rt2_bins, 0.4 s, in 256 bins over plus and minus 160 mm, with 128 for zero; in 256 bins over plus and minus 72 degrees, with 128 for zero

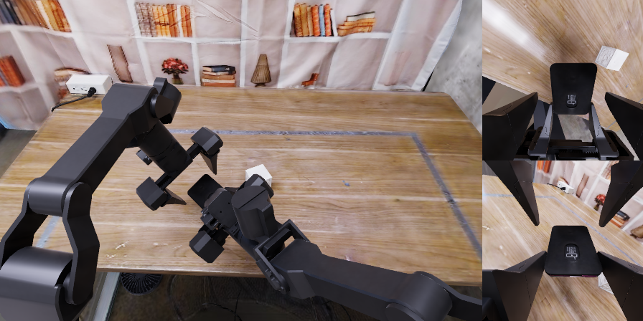R 399 85 130, 74 54 -40, 67 -67 34, 60. L 426 126 155, 8 -38 -92, 66 -68 33, 86. Camera 50 28 644, 68 1 -73, 2 -100 0

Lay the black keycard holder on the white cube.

0 136 123 125 130 130 126 196 127 134 139 129 124 127 0
